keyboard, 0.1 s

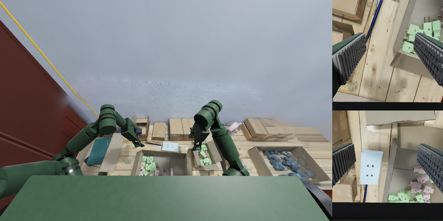R 168 647 290, -8 100 -1, 5 0 -100, 77. L -159 662 315, 25 97 6, 23 0 -97, 61. Base. Camera 850, 0 75 66, 100 0 0

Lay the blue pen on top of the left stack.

R> z3 L> x1 B 5 -2 0.0
